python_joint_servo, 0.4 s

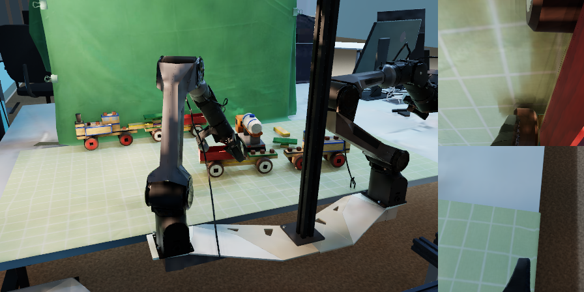R joints -82 35 -32 1 44 -1, 34 -498 205, 9 -75 -66, -99 -15 4, 72. L joints -29 109 -73 -35 54 -90, 292 22 62, -9 -48 -87, 99 -16 -2, 72. Camera -689 424 499, 88 -31 -36, -33 -94 0
right.servo_j([-1.429, 0.607, -0.553, 0.015, 0.761, -0.025])
right.gripper.move(0.072)
left.servo_j([-0.504, 1.894, -1.272, -0.611, 0.940, -1.574])
left.gripper.move(0.072)

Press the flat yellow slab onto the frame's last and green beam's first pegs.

right.servo_j([-1.310, 0.697, -0.618, -0.019, 0.751, 0.027])
right.gripper.move(0.058)
left.servo_j([-0.482, 1.866, -1.289, -0.585, 0.993, -1.589])
left.gripper.move(0.073)
